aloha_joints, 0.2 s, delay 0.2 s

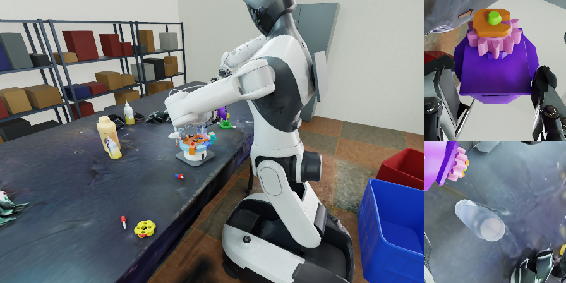R joints 58 -44 -66 -103 -72 -29 -38, 411 -159 309, 4 67 -74, 63 56 54, 120. L joints 17 -53 10 -98 -76 -2 -19, 345 -92 213, 5 -96 -28, 32 -25 91, 65. Camera -279 985 684, 46 -75 -47, -85 -53 0
[0.302, -0.933, 0.174, -1.719, -1.318, -0.042, -0.335, 0.54, 1.013, -0.769, -1.153, -1.790, -1.259, -0.507, -0.662, 1.00]

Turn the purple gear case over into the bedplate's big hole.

[0.259, -0.968, 0.109, -1.568, -1.596, 0.166, -0.522, 0.20, 0.916, -0.799, -1.111, -1.737, -1.375, -0.355, -0.744, 1.00]
